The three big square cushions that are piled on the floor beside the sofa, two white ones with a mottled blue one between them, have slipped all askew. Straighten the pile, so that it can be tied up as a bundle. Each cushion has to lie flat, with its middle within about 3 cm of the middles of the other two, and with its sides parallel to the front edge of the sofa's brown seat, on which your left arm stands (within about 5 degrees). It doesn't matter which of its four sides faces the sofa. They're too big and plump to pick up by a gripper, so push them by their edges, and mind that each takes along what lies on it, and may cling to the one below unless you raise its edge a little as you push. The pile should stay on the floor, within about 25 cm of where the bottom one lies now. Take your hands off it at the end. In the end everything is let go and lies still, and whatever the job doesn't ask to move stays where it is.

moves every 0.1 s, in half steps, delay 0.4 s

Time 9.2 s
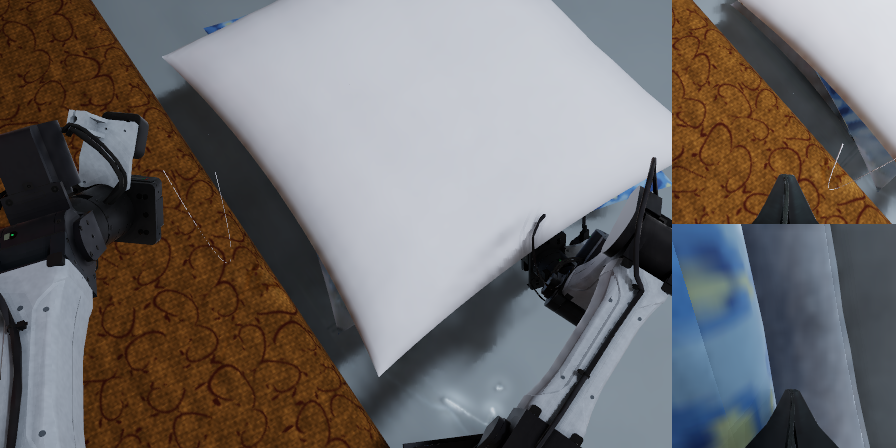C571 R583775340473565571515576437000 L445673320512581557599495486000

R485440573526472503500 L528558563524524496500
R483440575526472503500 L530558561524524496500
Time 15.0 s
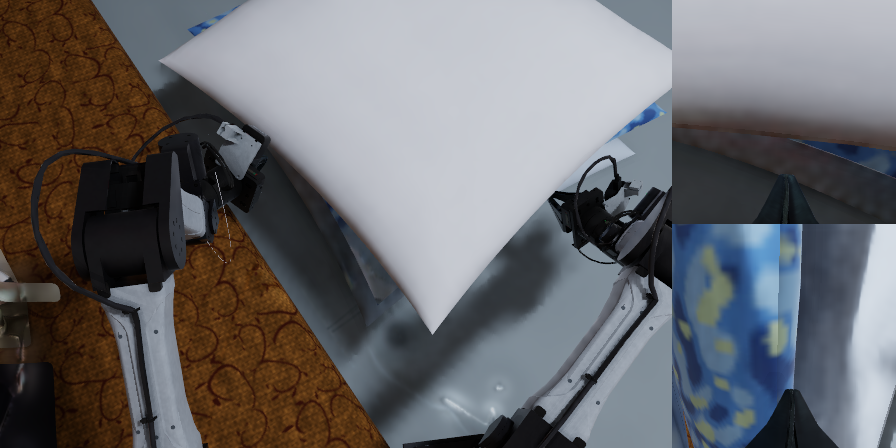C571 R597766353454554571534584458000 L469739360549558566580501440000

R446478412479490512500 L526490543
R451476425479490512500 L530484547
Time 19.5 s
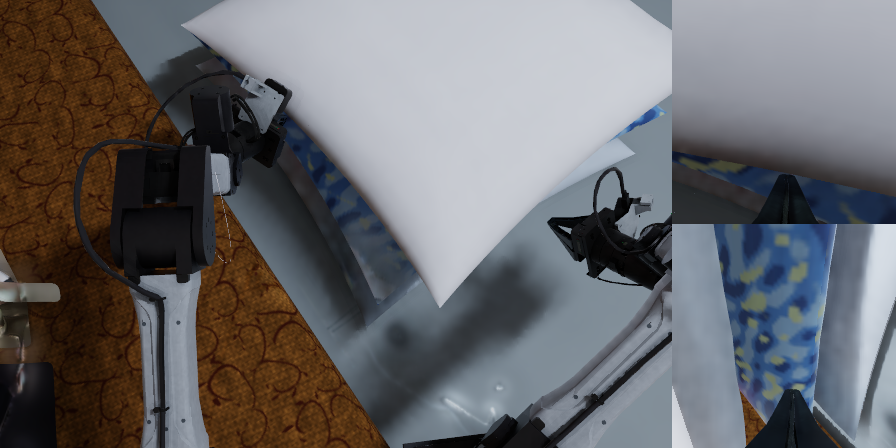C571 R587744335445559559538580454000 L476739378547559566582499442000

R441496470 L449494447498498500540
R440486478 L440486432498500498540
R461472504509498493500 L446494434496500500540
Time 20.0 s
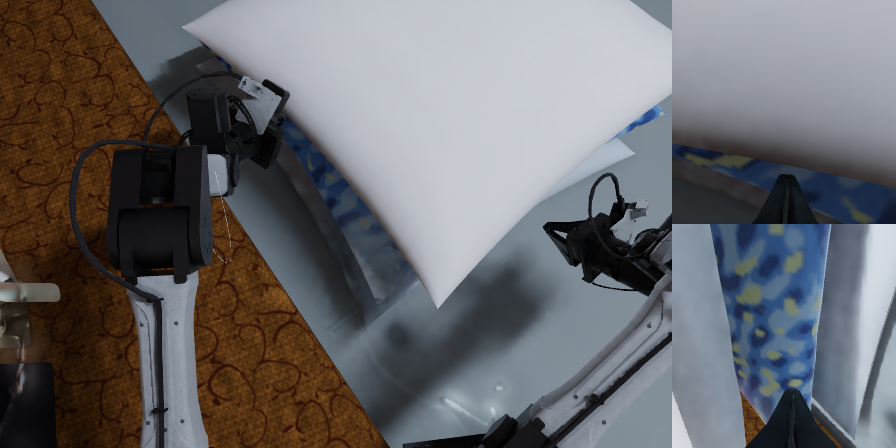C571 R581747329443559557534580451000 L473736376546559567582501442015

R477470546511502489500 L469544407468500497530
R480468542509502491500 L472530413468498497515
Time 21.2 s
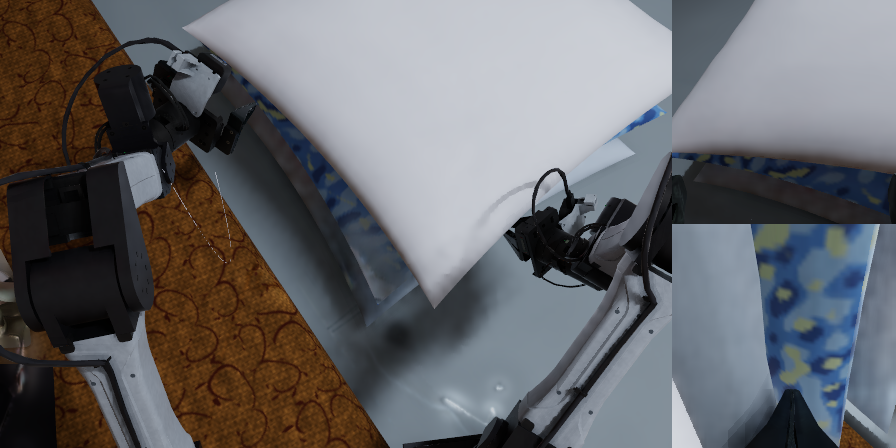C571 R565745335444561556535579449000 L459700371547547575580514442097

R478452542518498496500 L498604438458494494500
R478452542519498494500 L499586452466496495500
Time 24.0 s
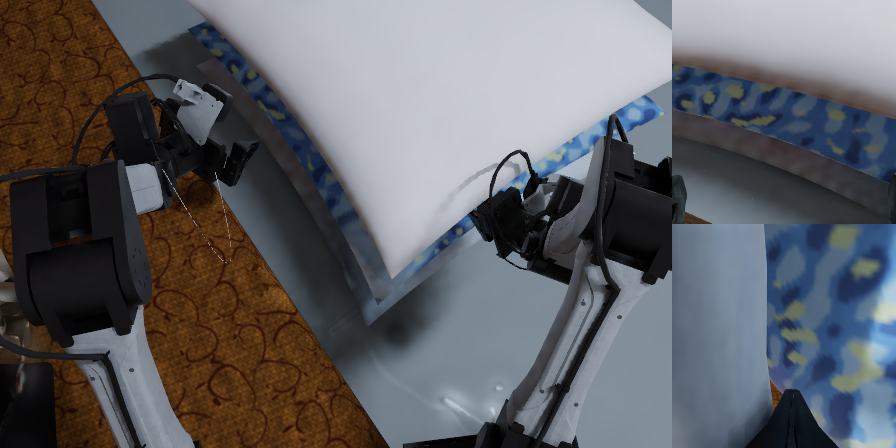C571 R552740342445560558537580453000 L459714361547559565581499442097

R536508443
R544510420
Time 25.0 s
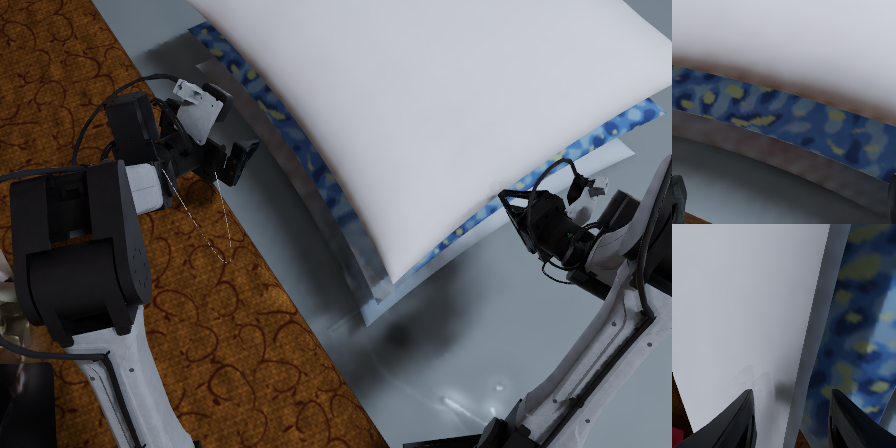C571 R569729336450552569546584470048 L459714361547559565581499442097

R439552406453500532505
R436558413453500532500
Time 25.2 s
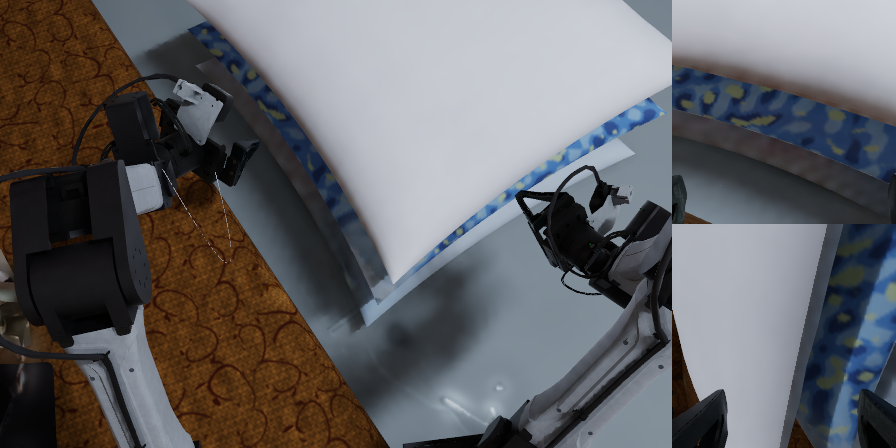C571 R574722333452553570548583470083 L459714361547559565581499442097

R439556420457502530500
R443552424457504528500
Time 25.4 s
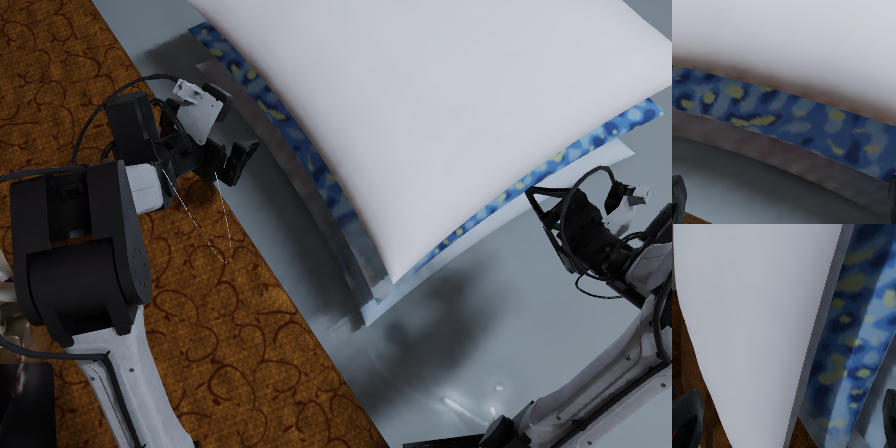C571 R575720331452553570549582471095 L459714361547559565581499442097

R445552426459504528500
R452548435461504526500
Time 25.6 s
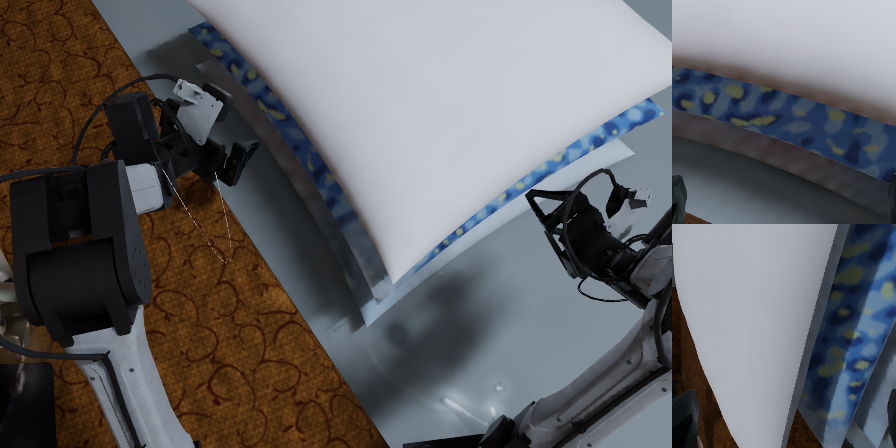C571 R574720329451554569549582471097 L459714361547559565581499442097

R465538450468504521500
R474534459472504517500
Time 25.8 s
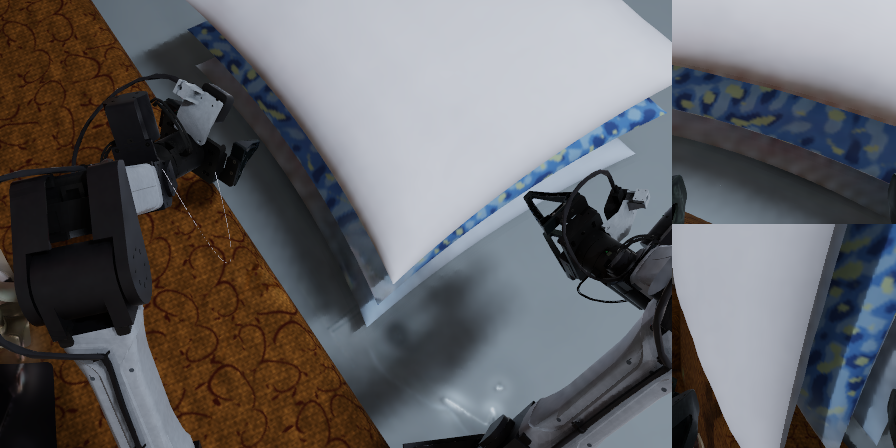C571 R573720328450554568548582470097 L459714361547559565581499442097

R479530466477504514500
R484522474481502512500
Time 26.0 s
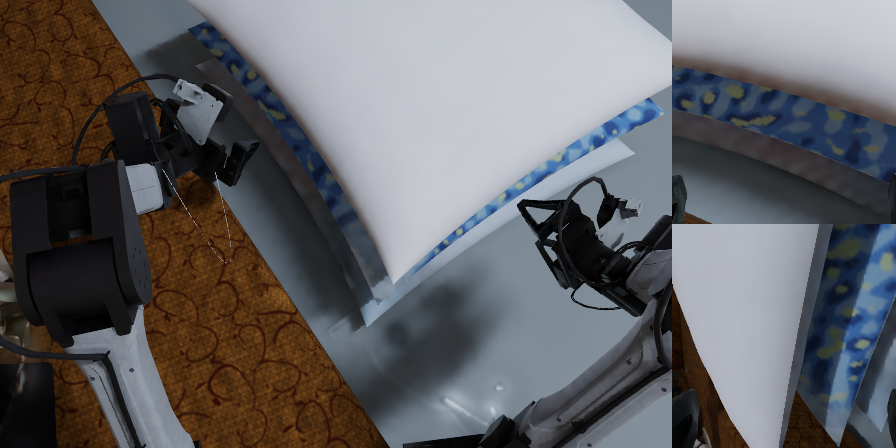C571 R570722325448555565545583466097 L459714361547559565581499442097

R491512485487502509500
R497504494493502505500
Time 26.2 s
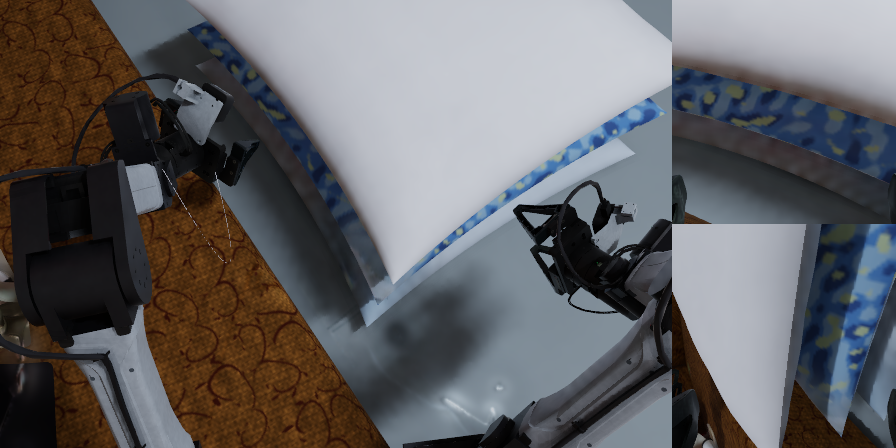C571 R569723323447557563543582463097 L459714361547559566581499442097

hold
R504498504
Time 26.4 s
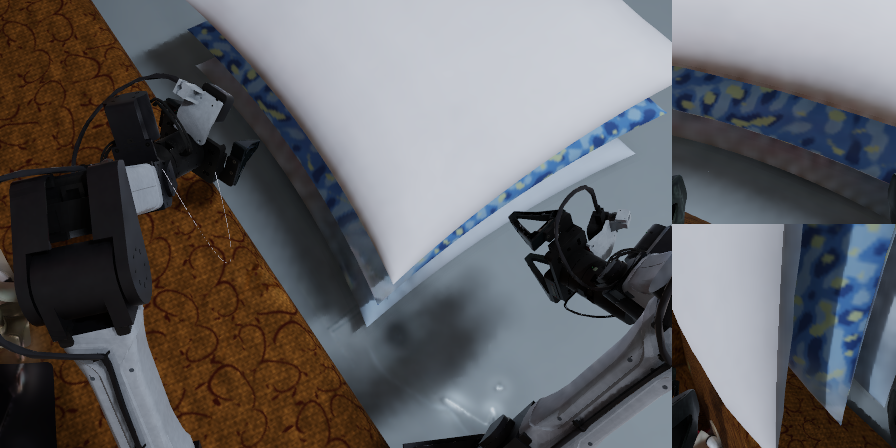C571 R568726321446558560540581458097 L459714361547559566581499442097

R504498504
R504498504
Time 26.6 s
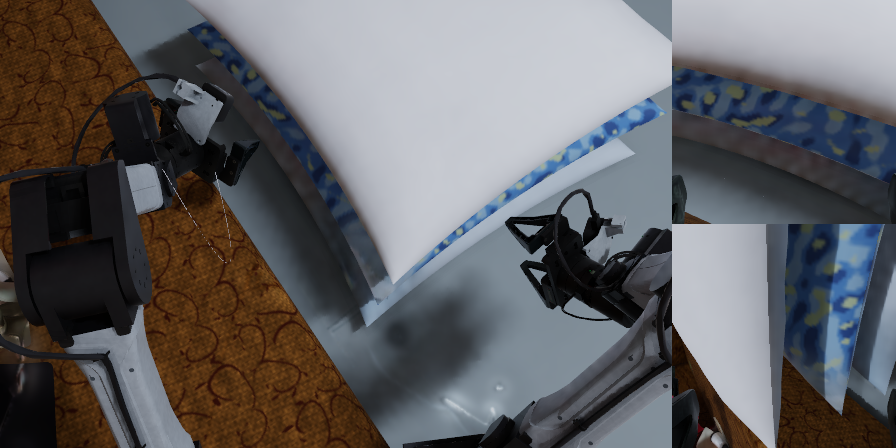C571 R567726320445559559538581455097 L459714361547559566581499442097

R504498504
R504498504
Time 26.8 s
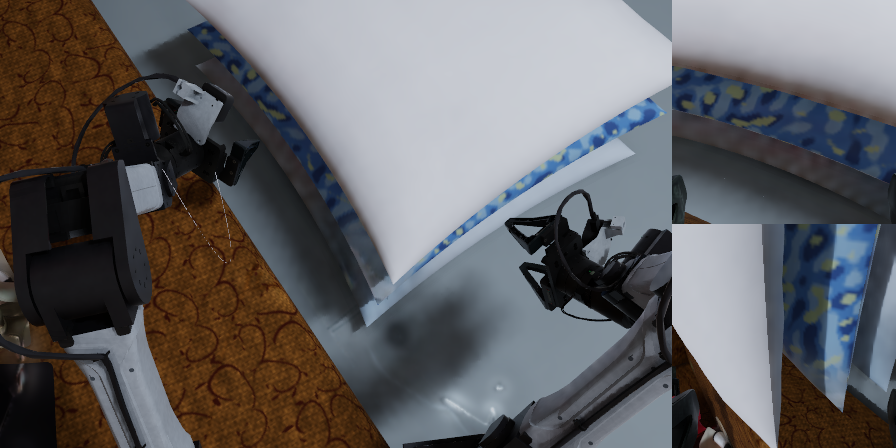C571 R567726319445559559538581454097 L459714361547559566581499442097

R502498504
R502498504
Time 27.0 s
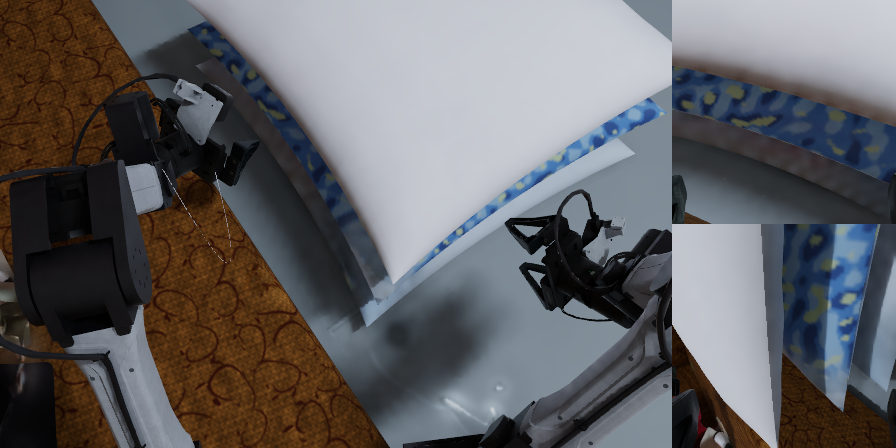C571 R567726319445559559538581454097 L459714361547559566581499442097

R502498504
R502498504
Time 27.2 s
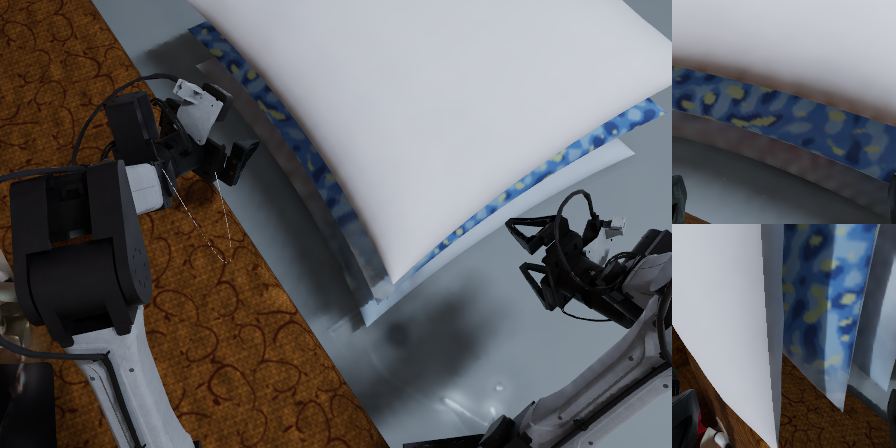C571 R567726319445559559538581454097 L459714361547559566581499442097

R502498504
R502498504
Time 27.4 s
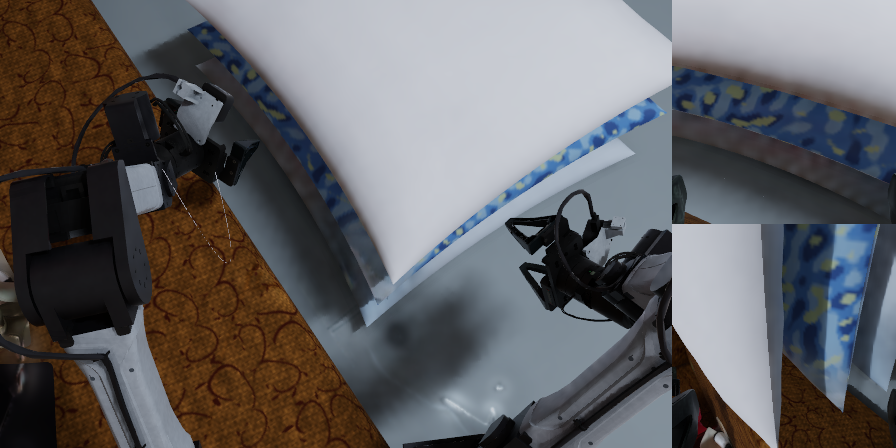C571 R567726319445559559538581454097 L459714361547559566581499442097

R502498504
R502498504
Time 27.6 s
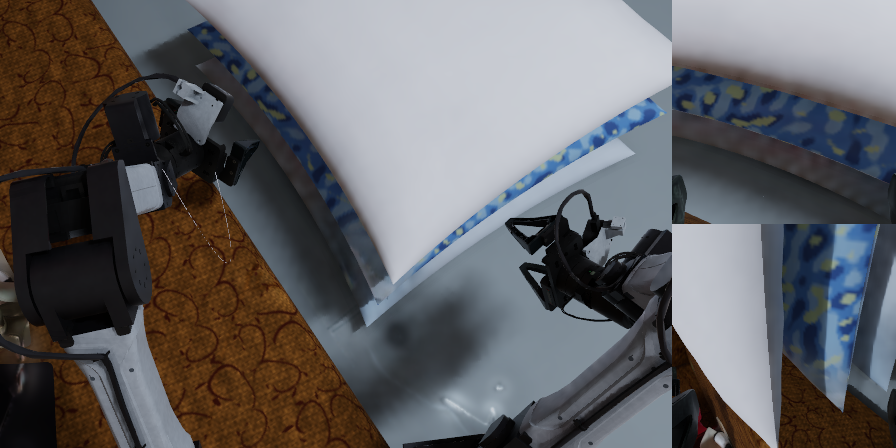C571 R567726319445559559538581454097 L459714361547559566581499442097

hold
hold
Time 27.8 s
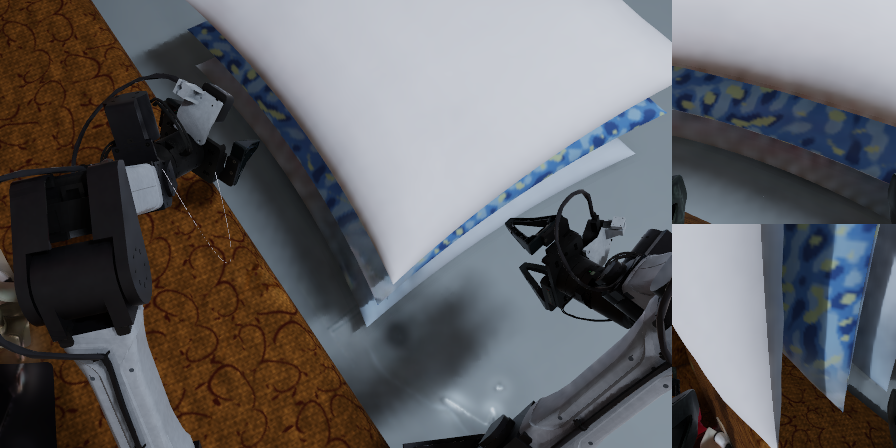C571 R567726319445559559538581454097 L459714361547559566581499442097

hold
hold
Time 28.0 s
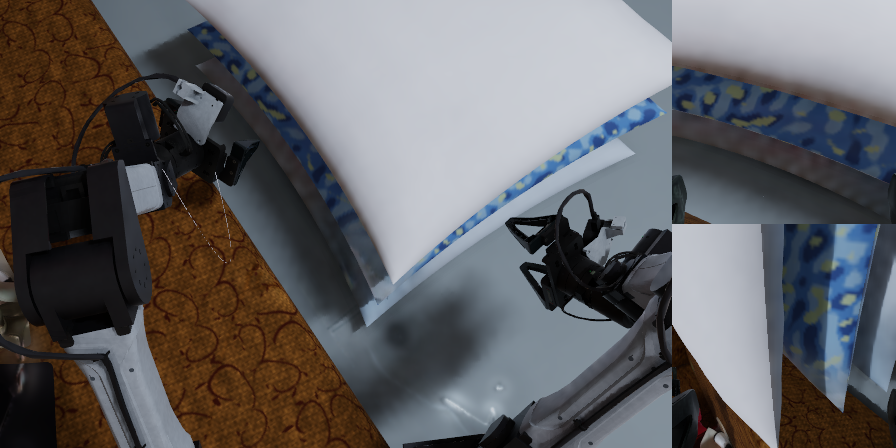C571 R567726320445559559538581454097 L459714362547559566581499442097

done
